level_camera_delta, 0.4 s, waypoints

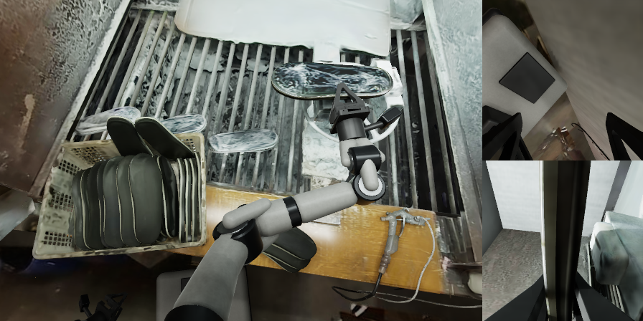R 226 541 394, -9 -5 99, 9 99 6, 18. L -476 1122 -126, 37 81 46, 40 -58 71, 74. Base. Camera 939, -2 93 37, 100 2 0

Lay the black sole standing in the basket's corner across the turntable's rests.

R562496514495510511482 L501499501501500500499 B500500499
